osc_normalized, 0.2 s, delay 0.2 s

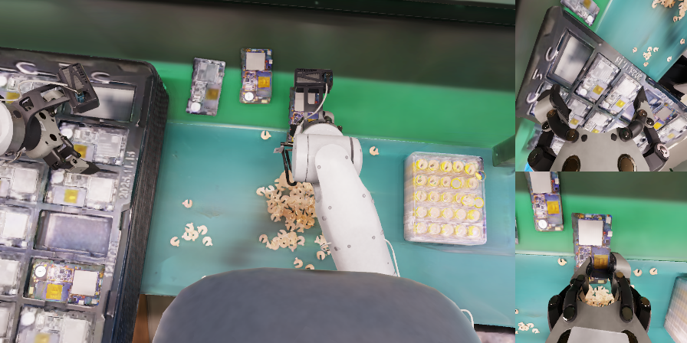R 502 -66 58, 52 2 -86, 5 -100 1, 29. L 395 337 218, 24 -34 -91, -83 -56 -1, 120. Camera 187 22 1028, 21 2 -98, 8 -100 0

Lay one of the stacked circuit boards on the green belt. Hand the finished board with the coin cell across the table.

[-0.172, 0.307, -0.022, 0.007, -0.001, 0.289, 1.00, 0.000, 0.000, 0.000, 0.000, 0.000, 0.000, -1.00]
